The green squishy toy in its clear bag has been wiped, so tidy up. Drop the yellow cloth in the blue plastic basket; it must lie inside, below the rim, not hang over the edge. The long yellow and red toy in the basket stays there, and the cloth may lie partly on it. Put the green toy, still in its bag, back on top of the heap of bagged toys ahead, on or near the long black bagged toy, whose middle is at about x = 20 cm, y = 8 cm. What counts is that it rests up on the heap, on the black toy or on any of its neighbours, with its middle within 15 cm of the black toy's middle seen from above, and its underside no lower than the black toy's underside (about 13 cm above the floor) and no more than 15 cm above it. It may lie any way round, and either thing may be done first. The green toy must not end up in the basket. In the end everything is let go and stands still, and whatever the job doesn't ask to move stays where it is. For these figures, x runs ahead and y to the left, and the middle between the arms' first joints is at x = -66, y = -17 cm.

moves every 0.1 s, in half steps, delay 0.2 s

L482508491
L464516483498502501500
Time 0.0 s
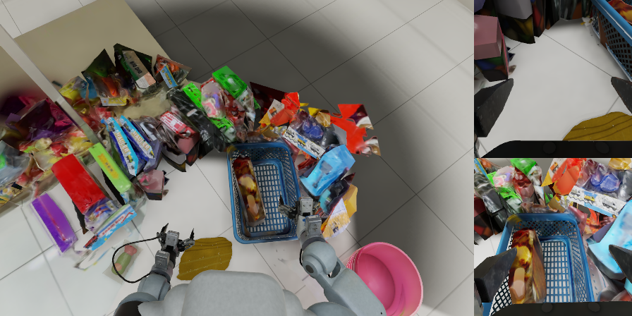C568 R553784335492555583600501509102e615749201 L447824314516557581598499481101e412748170

L427534464495502503500
L401544453492504502500
L382554444491504505500e445448495
L378554444491502505500
L380556439488504504500
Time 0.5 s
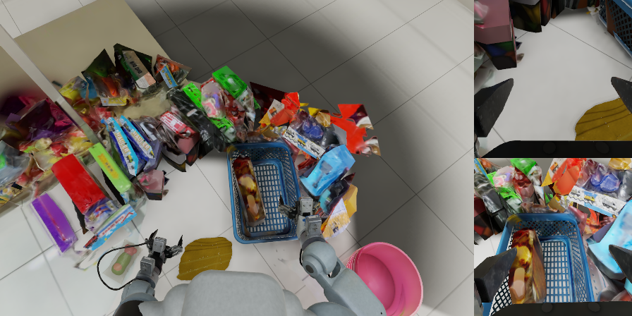C568 R553784335492555583600501509102e615749201 L430831306519559579598498478101e406742169

L378554440491504505500
L377554443491502505500
L378556440491502505500
L379554442491504505500
L378556440490502503500
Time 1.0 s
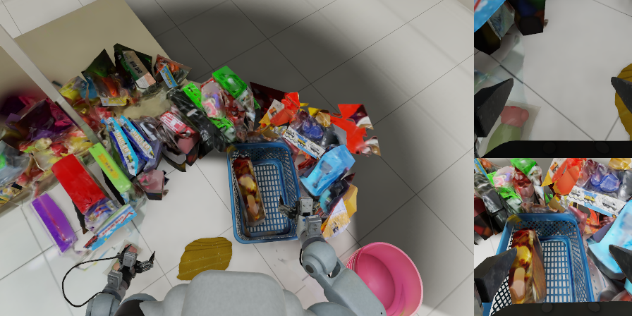C568 R553784335492555583600501509102e615749201 L405842294521564574597498474101e396734171

L382552444491502505500
L387548449491502505500
L415534463495500503500
L440524475496500502500
L476512488
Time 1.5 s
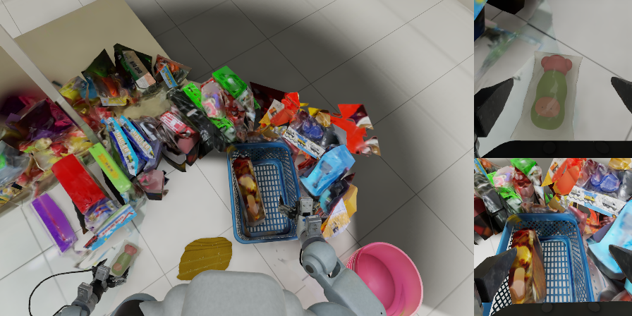C568 R553784335492555583600501509102e615749201 L378854281522569569596498471101e389733176

L489504497
hold
hold
L505524513
L510546524
L518570538
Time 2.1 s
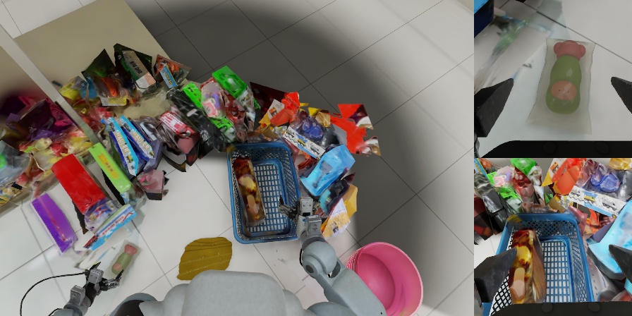C568 R553784335492555583600501509102e615749201 L373857279522570568596498471101e388736179

L519586544
L514570535
L506546524
L500522509500498500460
L501508502500498500460
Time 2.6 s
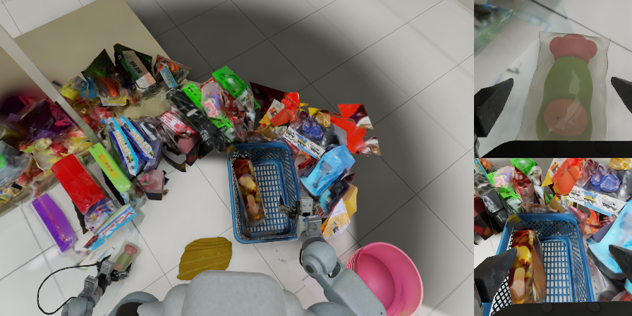C568 R553784335492555583600501509102e615749201 L377874288522570568596498471101e390749188

L500502496500500500460
L501502497500500500460
L499502498498500501460
L498502496498500501460
L501500497500500500460
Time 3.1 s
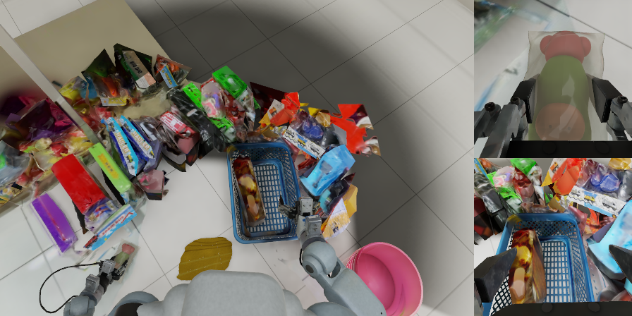C568 R553784335492555583600501509102e615749201 L377875289522570568596498471044e390751190

L501500497500500500460
L500500500500500500460
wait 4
L503480501
L505458502
L520416512
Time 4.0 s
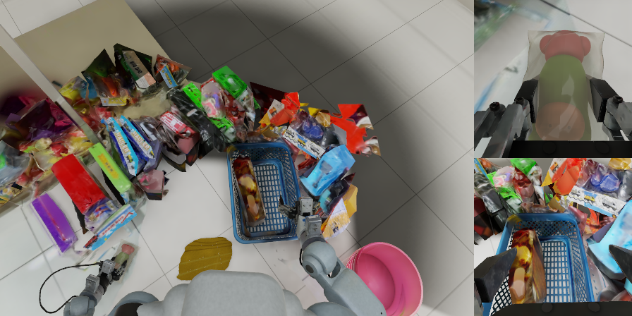C568 R553784335492555583600501509102e615749201 L377874288521570568596498472044e390748187

L536384522
L553370528
L561370529503500501490
L563370530503496501490
L568370530504494498490
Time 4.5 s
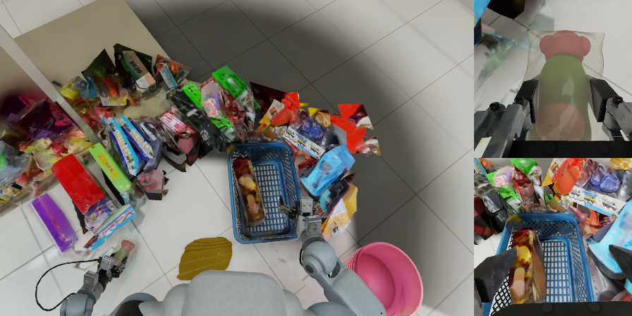C568 R553784335492555583600501509102e615749201 L384852291520571568596499473043e388735178

L569374536504492498490
L567378541502492499490
L572384559504490498490
L572392573504490500490
L574406592504490500490
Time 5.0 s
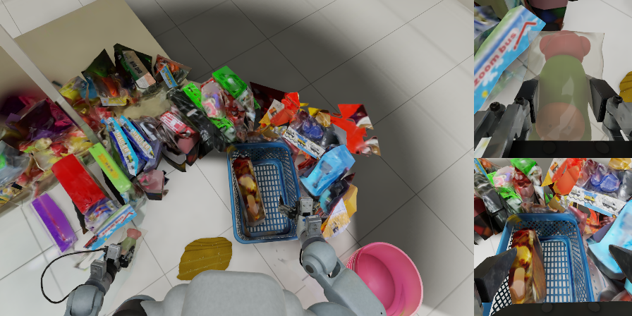C568 R553784335492555583600501509102e615749201 L399823298514571569598498481043e392725169

L571416605504490500490
L571434618506490499490
L569446626505490497490e455600621
L565462631505488497490e418566661
L557476630504490503490
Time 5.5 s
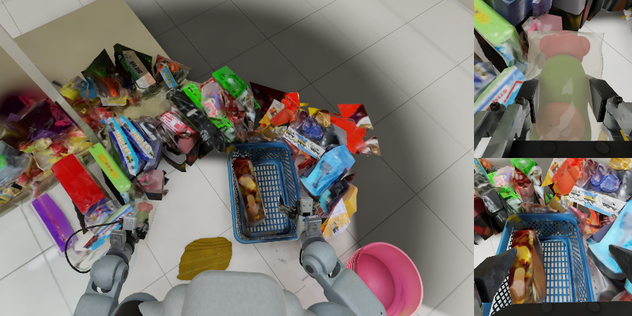C568 R553784335492555583600501509102e615749201 L414805322505571570600499494043e392741181

L554492628501490502490
L550494634502490499490e490558677
L548494633502488499490e513552670
L544496635503486501490
L549496635503488501490
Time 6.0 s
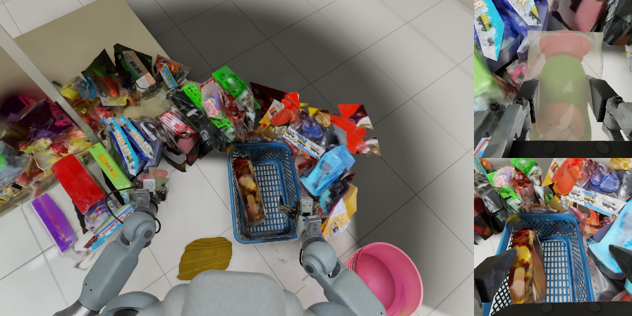C568 R553784335492555583600501509102e615749201 L426801354497571571600498506043e382758223

L547498631500488500490e557526646
L542496631500488500490e560510640
L540496632500488500490
L542500631500490500490
L539500631501490502490e567476623
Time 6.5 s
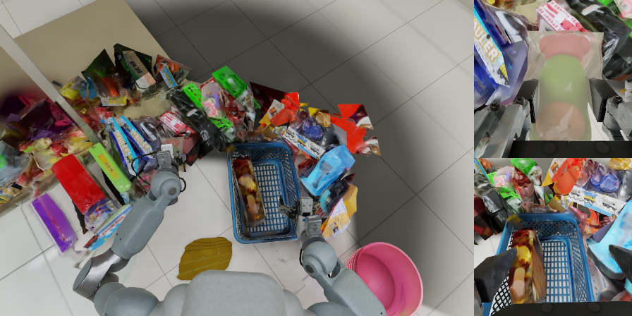C568 R553784335492555583600501509102e615749201 L438800386488570571598498518043e397766259

L539506629500490500490e561458619
L536510628498492501490
L535520626499494503490
L532528625
L527550610e575428591
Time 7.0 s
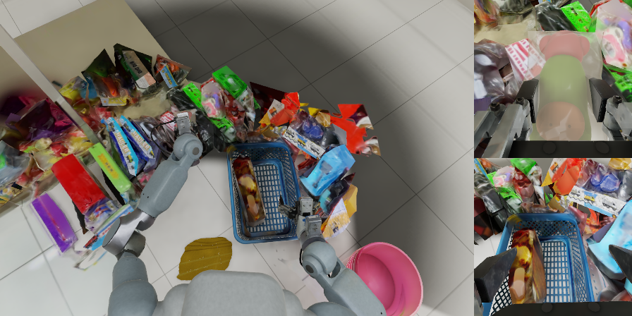C568 R553784335492555583600501509102e615749201 L450801419484569570597498525043e416760288

L518566599e587422583
L503576566497496504490
L494576535497496504490
L484560513
L484540504
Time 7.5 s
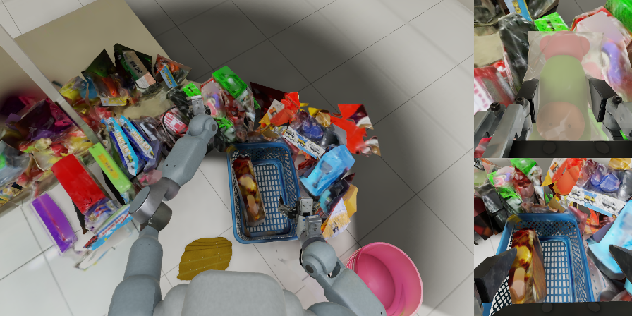C568 R553784335492555583600501509102e615749201 L459817444484569570597497525043e437746307

L490516503
L496504502
hold
hold
hold
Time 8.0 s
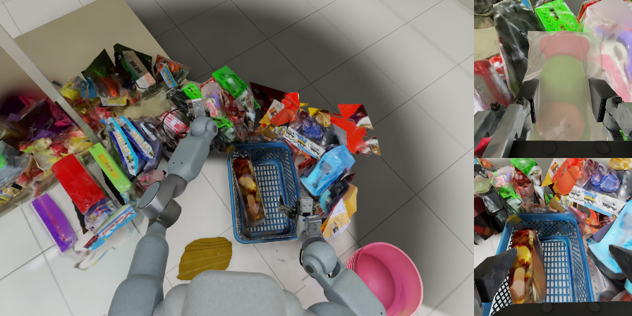C568 R553784335492555583600501509102e615749201 L458822444482570570596499526043e444743309

hold
R478510498499494498460 L498498501500500500540
R456518494495490496460 L498500501500500500540
R414538487491474491466e517504563 L498500501500500500540
R384546486489462488485e521506591 L497500499500500500521
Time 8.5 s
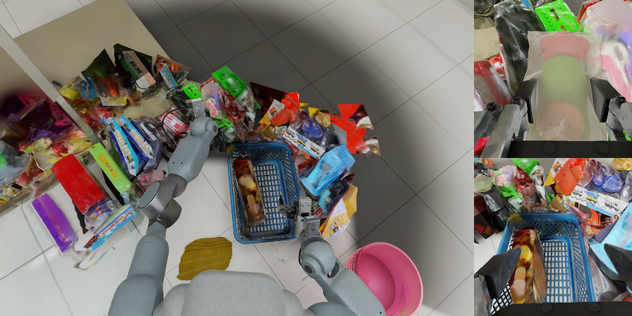C568 R549786334490557582599499512075e615749206 L457822445482570570596499526066e443744309

R378552483485452481500 L502480490500500500507
R376548484483448482500 L502462478
R387544487483448482500e543438690 L506428461501504497500
R403544492488446477500e531410710 L509400443501508497500e393526464
R406546493488446477500 L490388438507526496500e350510450
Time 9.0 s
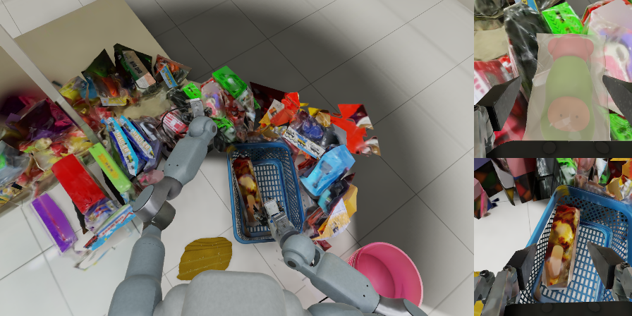C568 R518798329468570564585492552061e618747234 L456815439481571568596500527087e431746304

R409552489485446476500 L476390433511544499500
R414554491487446475500e445400692 L443414426509550500500
R422556494487446475500e421400675 L438424429509554500500
R425564494487448475500 L422436433507550501500e341404421
R425572494488448477500 L416448436507544501500e367392423
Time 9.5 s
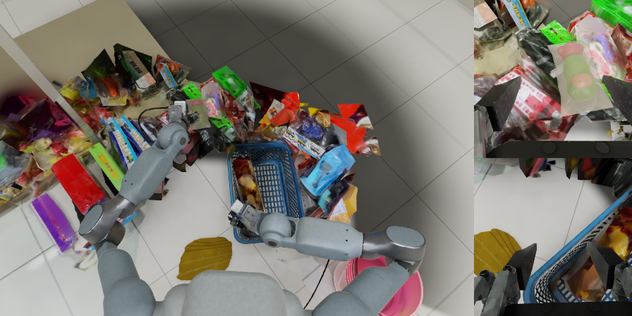C568 R493811323457584533548490587061e610727280 L445791423508566575600497492087e396743290

R425588486486450478500 L436462455505528502500
R427598486486452478500e344468594 L458478468501514502500
R434610483488458481500e340484573 L493490483500506500500
R444618489493466483500 L495496496
R461626482496484488500 L506498499e494476506
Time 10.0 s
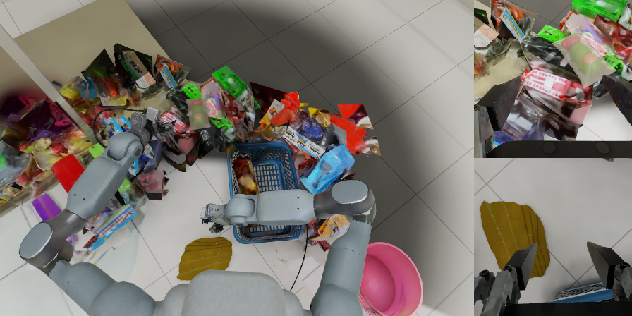C568 R470833316463593502502498600061e579719306 L430783413524564573595498470087e373727277

R465624476 L504498500e492470506
R482596475
R489564483
R495530498
R500510500
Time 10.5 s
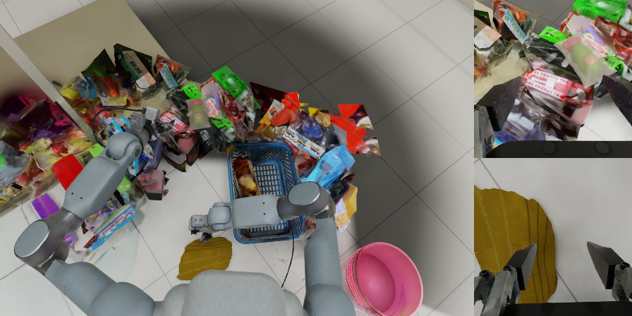C568 R463858311468595498495500600061e558729309 L431782413524564573595498470087e372724277

R498500501
R498500501
hold
hold
hold
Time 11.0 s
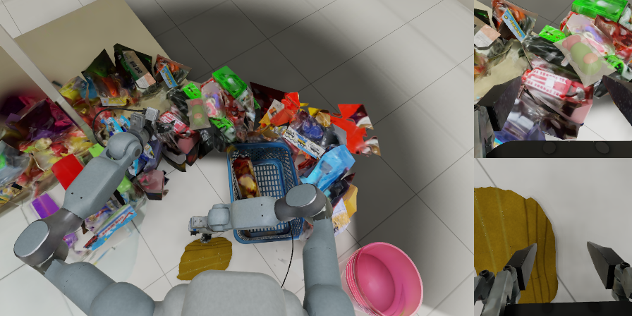C568 R463859311468595498495500600061e557732308 L431782413524564573595498470087e372724277

hold
R503512496500498500500
R504526491
R510554481499492498500
R513574473499488498500
R511578478499492498500
R509572486e490560469
